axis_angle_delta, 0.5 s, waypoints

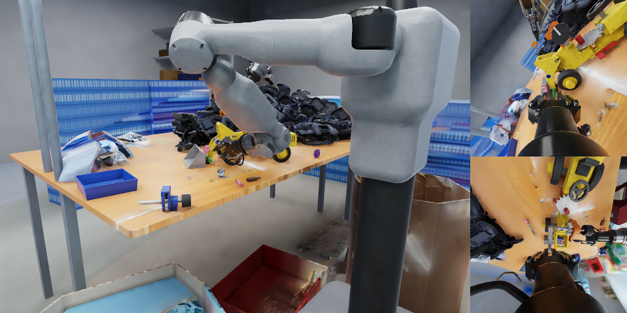R 615 -22 189, 27 56 -78, -89 46 2, 9. L 539 114 54, 94 -13 -32, -34 -56 -75, 29. Camera -249 853 295, 67 -71 -23, -73 -68 0

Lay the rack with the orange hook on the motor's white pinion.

right position: -2.2 5.3 0.8; rotation: -0.69 0.21 -0.69 6.3; gripper: 0.0
left position: 0.1 0.0 0.1; rotation: -0.32 -0.93 -0.16 0.4; gripper: 2.9
